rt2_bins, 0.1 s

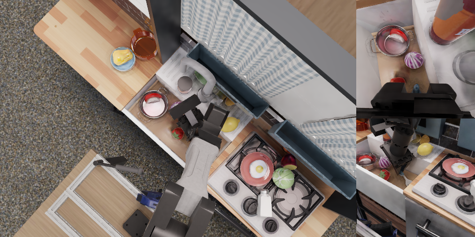R 330 126 -64, 11 40 -91, 96 -27 0, 15. Camera 267 143 879, 6 6 -100, 67 -74 0

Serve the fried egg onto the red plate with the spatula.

0 128 128 128 128 128 128 255
